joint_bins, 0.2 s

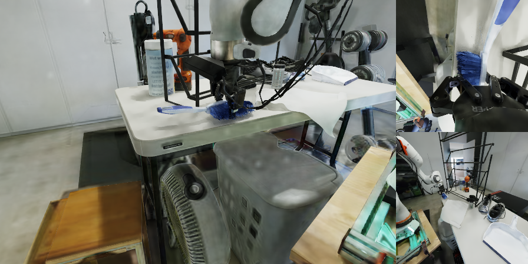R joints 3 6 17 -139 -19 145 136, -154 473 17, 13 8 -99, 19 98 10, 62. Camera -636 51 253, 59 68 -43, 75 -66 -1

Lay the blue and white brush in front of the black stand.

128 128 128 128 128 128 128 79
